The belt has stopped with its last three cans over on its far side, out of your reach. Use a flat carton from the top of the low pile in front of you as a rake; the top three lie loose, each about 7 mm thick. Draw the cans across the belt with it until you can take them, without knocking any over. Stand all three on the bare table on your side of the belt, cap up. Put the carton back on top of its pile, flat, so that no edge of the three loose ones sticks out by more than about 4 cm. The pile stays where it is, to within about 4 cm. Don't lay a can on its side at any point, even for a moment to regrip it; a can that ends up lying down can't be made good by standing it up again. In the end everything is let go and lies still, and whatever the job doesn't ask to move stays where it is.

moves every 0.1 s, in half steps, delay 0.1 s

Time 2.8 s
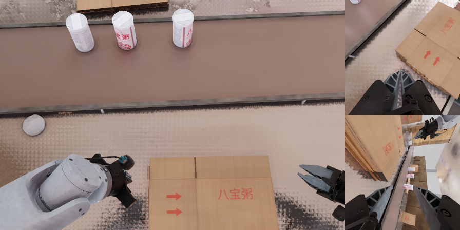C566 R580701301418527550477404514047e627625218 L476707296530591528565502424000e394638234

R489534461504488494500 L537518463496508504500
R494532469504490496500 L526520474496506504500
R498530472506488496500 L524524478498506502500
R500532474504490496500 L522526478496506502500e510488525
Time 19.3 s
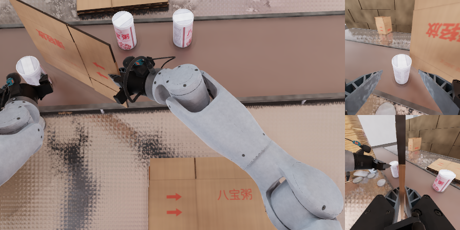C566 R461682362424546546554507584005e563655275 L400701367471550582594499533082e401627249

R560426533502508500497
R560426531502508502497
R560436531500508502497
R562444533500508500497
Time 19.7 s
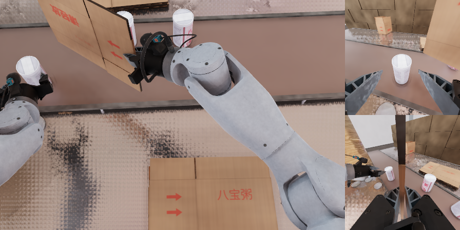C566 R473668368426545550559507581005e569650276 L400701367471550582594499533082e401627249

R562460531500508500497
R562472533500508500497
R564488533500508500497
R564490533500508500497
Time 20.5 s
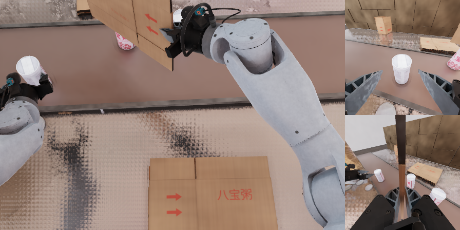C566 R495660380431545556566507575005e577644276 L400701367471550582594499533082e401627249

R571498538500506498497
R552498526
R545496521500504500497
R541498521
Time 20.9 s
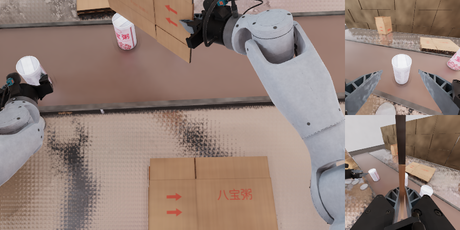C566 R507660385432546558568507573005e579641277 L400701367471550582594499533082e401627249

R541500521500504500497
R533498517
R523498512500504500497
R521498510
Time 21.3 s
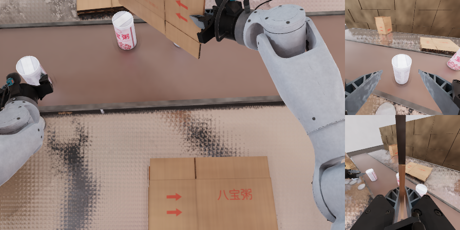C566 R513659389433545559569507572005e579639277 L400701367471550582594499533082e401627249

R517500507
R519498507
R517500509
R517500509
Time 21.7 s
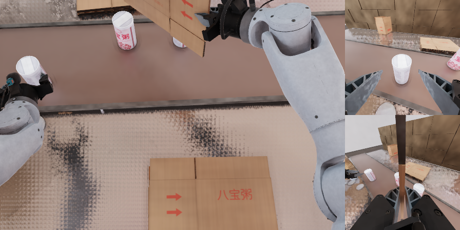C566 R516659390434545560569507572005e579638277 L400701367471550582594499533082e401627249

R512500505
R504498502
hold
hold
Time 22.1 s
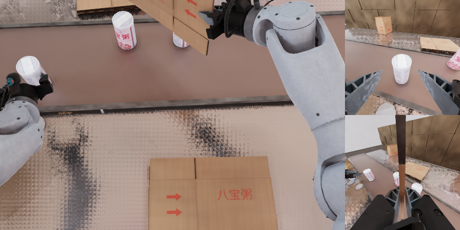C566 R518659391434545560570507571005e579638277 L400701367471550582594499533082e401627250

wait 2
L490518521
L483536545
L485532537
R500520500 L487536535
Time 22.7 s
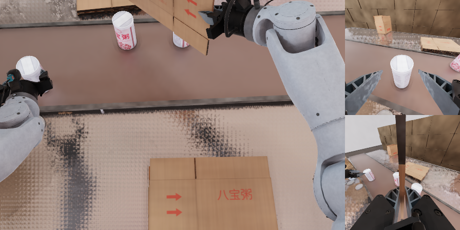C566 R518659391434545560570507571005e579638277 L398705372472550582594499533082e405630254

R500540500 L483546543
R500566498 L483552543
R500578498 L485550541
R500582498 L490532527498498502463
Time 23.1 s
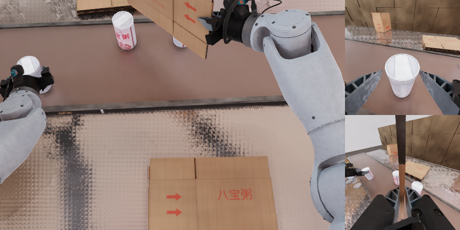C566 R518666391434545560570506572005e578641277 L395713381472550582594499533082e414638261

R500582498 L495518512498498502463
R500580496 L498504504500500500476
R498580496 L498502500500500500484
R494574494 L498492498500500500484
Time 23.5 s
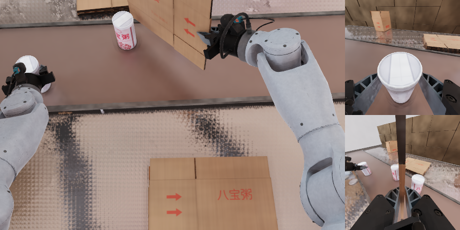C566 R518681392434545560570506571005e575645277 L394716384471550582594500534063e420643264

R491568491 L498480498500500500484
R483544483 L499462488
R476526474 L498446480
R478508478500492500497 L499456460
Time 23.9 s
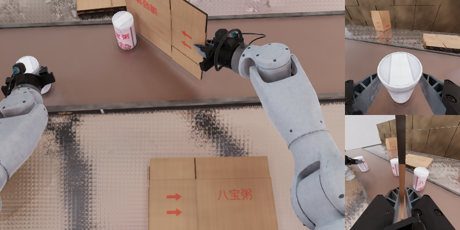C566 R515691389434545560570506571005e572649276 L395713381471551581594500533063e415639261

R487506487498486500497 L502474442
R488504493498486500497 L505490432
R479498490500486500497 L505490432e448488442
R477498486500488500497 L505490434e452492442
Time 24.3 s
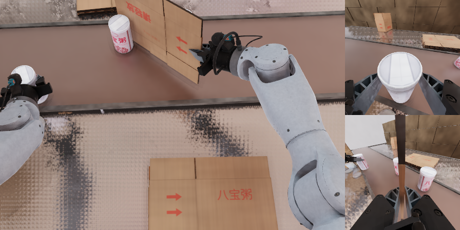C566 R512692386429546553562507578005e571649277 L397709368471551581594501533063e404632251

R479498484500488500497 L505492432
R479500482500488500497 L507494432
R479500482500490500497 L507492434
R479500480500490500497 L507496434
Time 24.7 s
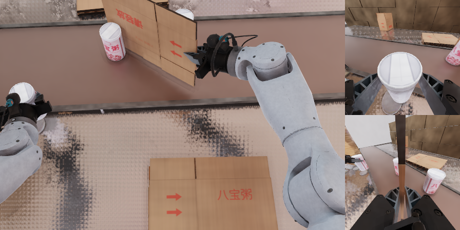C566 R509692383425546548557507582005e569648278 L399709354471551581594500533063e396630241

R480500478500488500497 L505498432
R482502479500488500497 L505500432
R483502481500488500497 L505500434
R482500479500488500497 L507502434
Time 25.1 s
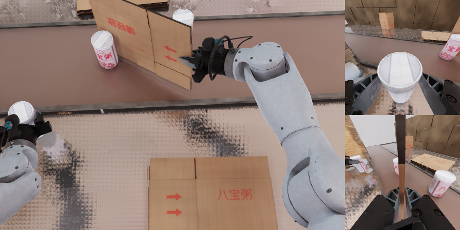C566 R505692379421546541549507587005e569648277 L400711340471551581594500533063e391629232

R482500477500490500497 L507502432
R480500468500494500497 L506524442
R481504462498496500497 L503544454
R481504456 L502546476
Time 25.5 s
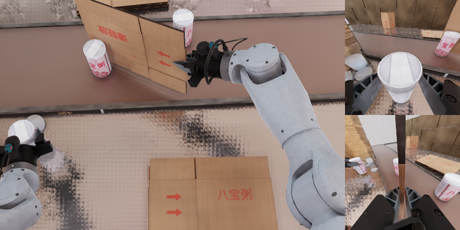C566 R501692375420546538546506589005e571649276 L402714329471550582594499534063e389629226

R481504454 L500536494e505520508
R482504452 L500520504e504518506
R482506452 L500512502
R487502463500502502497 L502504504502500500521
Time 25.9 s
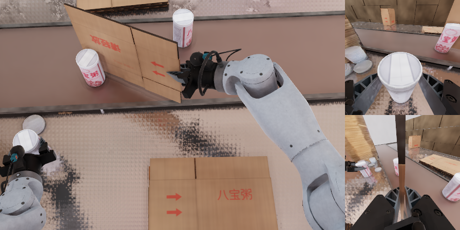C566 R497692367419546538545506589005e580653272 L402721327471551581594500534063e390632227

R492500475500504502497 L502504502500500500521
R505488490498512500497 L502498494500500500516
R514476499498518500497 L503492488
R535454511500516500497 L506466474
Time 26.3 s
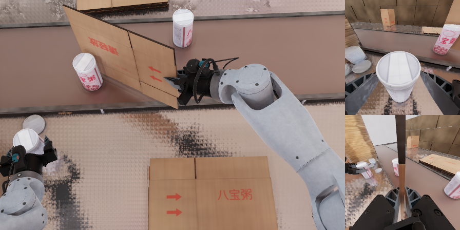C566 R496690363422546542550507586005e585655269 L402721327471550582594499534082e390632226

R551440516500512500497 L509442465
R562428525502512500497 L508416471
R562424525502510500497 L506402480
R558432522500510500497 L513430511502502500500
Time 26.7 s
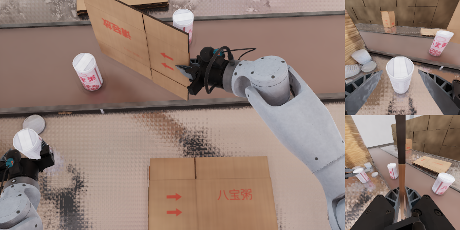C566 R505678366425546548557507582005e591652267 L404709321471551581594500533082e388629218

R552436522500510500497 L523470536502504500500
R541452517502508500497 L525494538502506500500
R545456517502508500497 L527496542502508500500
R553458520500508500497 L530496548500508500500
